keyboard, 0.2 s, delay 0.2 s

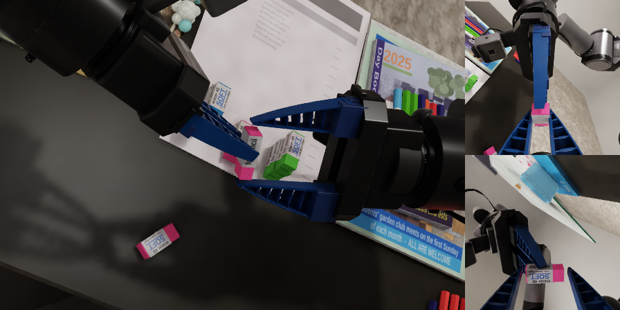R 318 518 198, -99 17 -4, 14 66 -73, 54. L 299 518 202, 92 18 -34, -11 -72 -68, 17. Camera 708, 47 83 31, 87 -49 0

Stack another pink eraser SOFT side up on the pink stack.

R> x18 L> x7
